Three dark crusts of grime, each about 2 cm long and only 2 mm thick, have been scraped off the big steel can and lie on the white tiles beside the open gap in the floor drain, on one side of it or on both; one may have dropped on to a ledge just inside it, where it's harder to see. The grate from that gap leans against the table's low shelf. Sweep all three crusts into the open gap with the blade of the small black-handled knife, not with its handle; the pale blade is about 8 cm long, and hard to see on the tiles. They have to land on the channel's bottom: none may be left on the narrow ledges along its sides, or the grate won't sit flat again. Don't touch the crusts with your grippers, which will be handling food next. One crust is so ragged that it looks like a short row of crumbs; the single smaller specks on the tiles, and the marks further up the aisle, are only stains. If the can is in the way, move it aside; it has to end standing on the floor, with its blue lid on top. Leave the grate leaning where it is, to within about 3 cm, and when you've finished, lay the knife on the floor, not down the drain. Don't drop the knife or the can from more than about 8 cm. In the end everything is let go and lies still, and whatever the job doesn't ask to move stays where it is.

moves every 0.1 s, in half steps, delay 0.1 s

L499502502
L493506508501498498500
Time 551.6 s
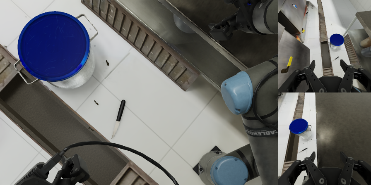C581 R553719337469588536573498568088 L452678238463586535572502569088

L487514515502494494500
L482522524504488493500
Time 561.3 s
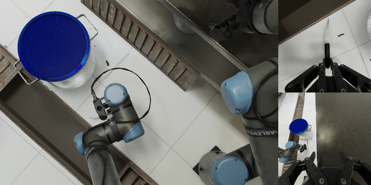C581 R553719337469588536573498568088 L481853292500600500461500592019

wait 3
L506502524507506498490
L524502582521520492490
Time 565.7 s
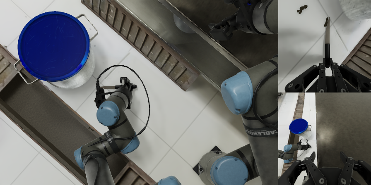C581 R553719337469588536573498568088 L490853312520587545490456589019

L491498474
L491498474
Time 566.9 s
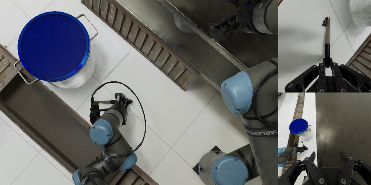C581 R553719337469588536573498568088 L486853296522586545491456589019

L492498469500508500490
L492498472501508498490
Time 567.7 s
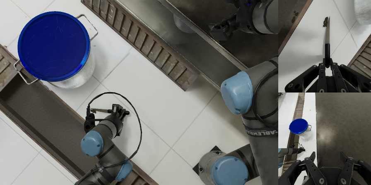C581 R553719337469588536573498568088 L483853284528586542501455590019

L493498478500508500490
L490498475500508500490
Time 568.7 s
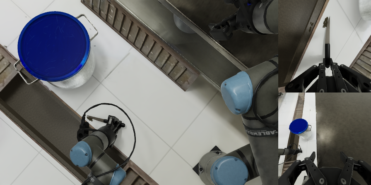C581 R553719337469588536573498568088 L478853273534586538513455589019

L485498471500510500490
L487498478500508500490
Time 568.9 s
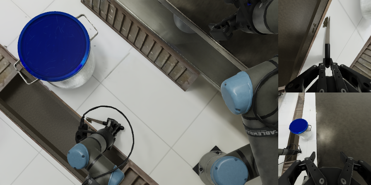C581 R553719337469588536573498568088 L477853270535586537516456588019

L489498479500506500490
L490500481500506500490
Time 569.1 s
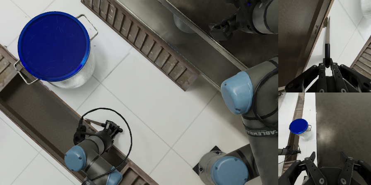C581 R553719337469588536573498568088 L476853268536586536518456588019

L486498480500506500490
L490500481500508500490
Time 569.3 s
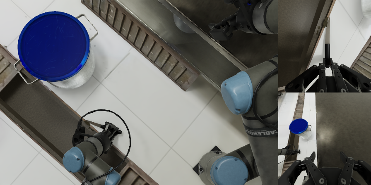C581 R553719337469588536573498568088 L475853267537586536519455587019

L489498482500506500490
L489498488500506500490
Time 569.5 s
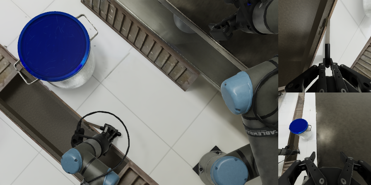C581 R553719337469588536573498568088 L475853265538586535521456587019

L489498488
L491498489500504500490
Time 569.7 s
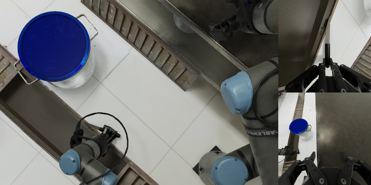C581 R553719337469588536573498568088 L474853264539586534522456587019

L491498489502504501490
L494498489
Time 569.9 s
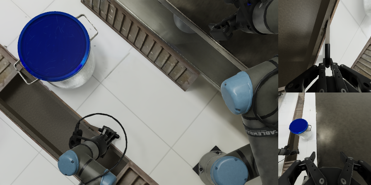C581 R553719337469588536573498568088 L473853262539586533524455586019

L494498492500504500490
L497488495
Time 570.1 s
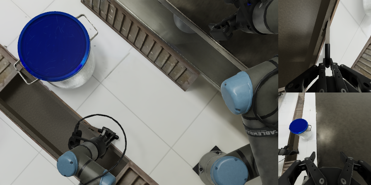C581 R553719337469588536573498568088 L472853261539586533525455586019

L497476497
L496470499
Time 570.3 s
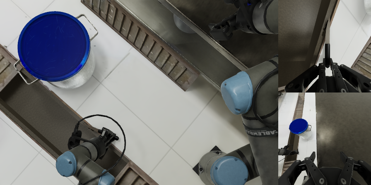C581 R553719337469588536573498568088 L472852261540586533525455586019

L496482499
L496492502
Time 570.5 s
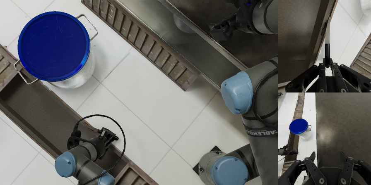C581 R553719337469588536573498568088 L472850261540586533525455586019

hold
hold
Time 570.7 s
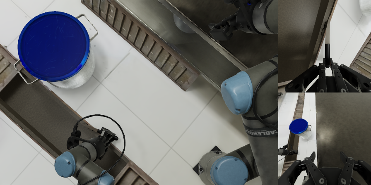C581 R553719337469588536573498568088 L472849261540586533525455586019

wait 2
L501502493500504503490
L501506474496516507490
L504512447494532513490
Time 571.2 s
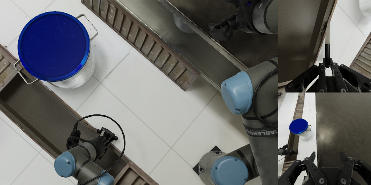C581 R553719337469588536573498568088 L472849260540586532527456586019

L503514423490548515490
L504512410490558515490
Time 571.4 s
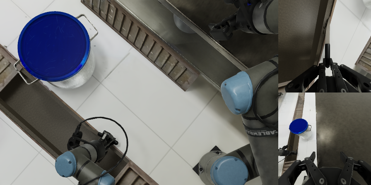C581 R553719337469588536573498568088 L472850255539589525538459583019

L505508403488560511490
L504502410491558508490
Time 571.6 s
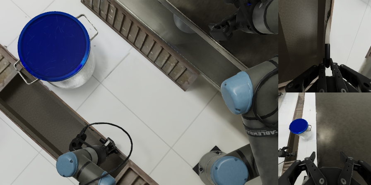C581 R553719337469588536573498568088 L473852247539591514555464575019

L503500423492548503490
L504498450494532500490
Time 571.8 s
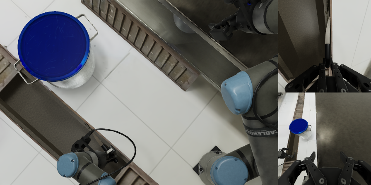C581 R553719337469588536573498568088 L473852239539592505569468565019

L501500477497514500490
L502500494
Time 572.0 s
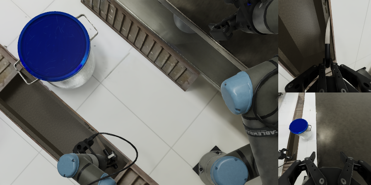C581 R553719337469588536573498568088 L473852234539592499574469559019

hold
hold
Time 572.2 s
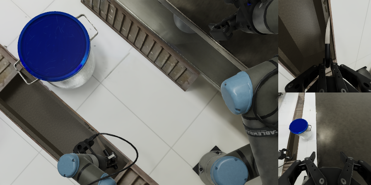C581 R553719337469588536573498568088 L473852234539592499575469559019

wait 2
L500506500
L500512503498500499490
L500518506497502497490
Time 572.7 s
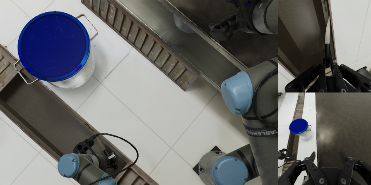C581 R553719337469588536573498568088 L473852234539592499575469558019

L500518506
L499514510
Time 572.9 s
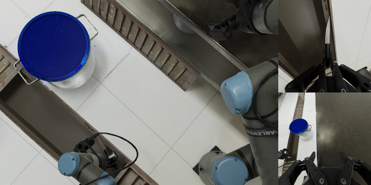C581 R553719337469588536573498568088 L474854235539592498575469558019

L501512511
L499510510497500497490
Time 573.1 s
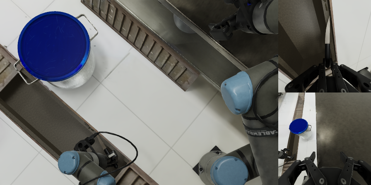C581 R553719337469588536573498568088 L474855235539592497575469558019

L494510510
L485506514
